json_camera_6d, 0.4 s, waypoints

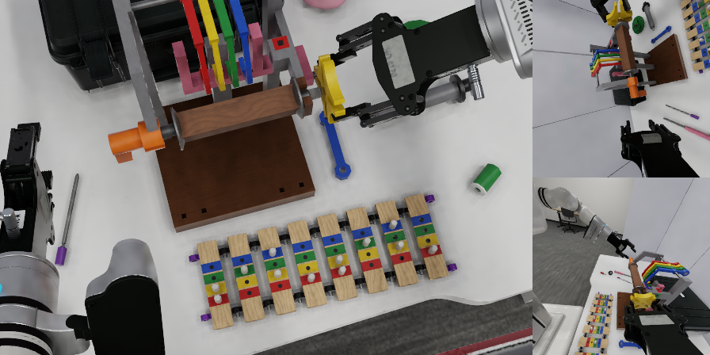R 70 -83 651, -81 26 52, -26 -96 9, 45. L -203 -14 630, -16 -65 75, -1 76 65, 50. Camera 822, 0 -34 -94
{"right": {"position": [0.070, -0.083, 0.651], "rotation": [-0.524, 0.062, -0.850, -0.256, -0.963, 0.087], "gripper": 0.045}, "left": {"position": [-0.203, -0.014, 0.630], "rotation": [0.988, -0.098, 0.123, -0.007, 0.757, 0.654], "gripper": 0.050}}

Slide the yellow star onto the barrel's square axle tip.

{"right": {"position": [0.068, -0.082, 0.651], "rotation": [-0.524, 0.062, -0.849, -0.255, -0.963, 0.088], "gripper": 0.033}, "left": {"position": [-0.203, -0.014, 0.630], "rotation": [0.988, -0.098, 0.124, -0.007, 0.756, 0.654], "gripper": 0.049}}
